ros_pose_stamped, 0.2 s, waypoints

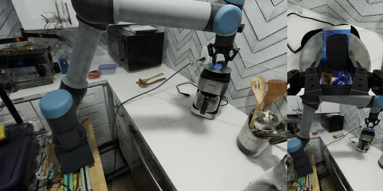R 752 -136 316, 32 12 -94, 34 -94 0, 41. Camera 98 -566 570, 39 73 -56, 89 -46 1
pose: {position: {x: 0.7519, y: -0.1358, z: 0.3162}, orientation: {x: -0.970, y: -0.169, z: -0.173, w: 0.031}}
gripper: {position: 0.0409}

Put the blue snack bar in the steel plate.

pose: {position: {x: 0.7551, y: -0.1331, z: 0.3066}, orientation: {x: -0.970, y: -0.170, z: -0.170, w: 0.033}}
gripper: {position: 0.0008}
